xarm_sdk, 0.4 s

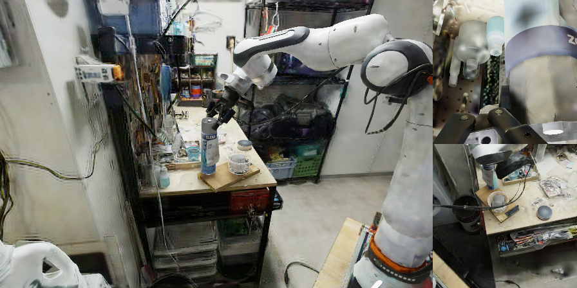R 654 90 255, 16 64 -75, -98 21 -2, 64. Camera 87 641 560, 62 -65 -44, -72 -70 1
arm.set_servo_cartesian([654.4, 89.5, 254.8, -178.5, 41.3, -101.4])
arm.set_gripper_position(616)

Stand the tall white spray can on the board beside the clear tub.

arm.set_servo_cartesian([624.7, 83.5, 246.4, -180.2, 41.8, -102.5])
arm.set_gripper_position(231)
